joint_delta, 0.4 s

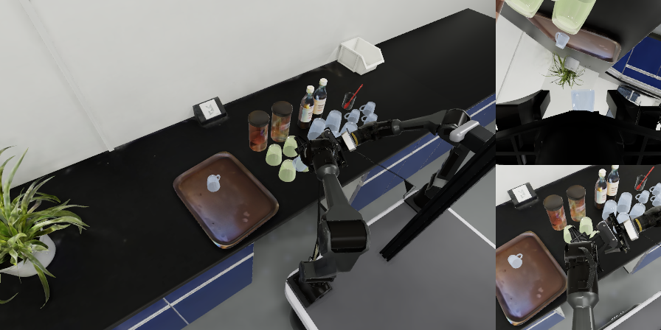R joints 23 101 -55 -77 -52 26, 325 19 189, 24 93 -28, -91 12 -39, 84. L joints -29 81 -70 -5 53 63, 303 106 239, 43 -32 -84, 90 7 43, 41. Camera -121 618 1002, 53 -33 -78, -53 -85 0

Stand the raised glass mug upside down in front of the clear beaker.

R532527448501500503501 L485534480445479584459
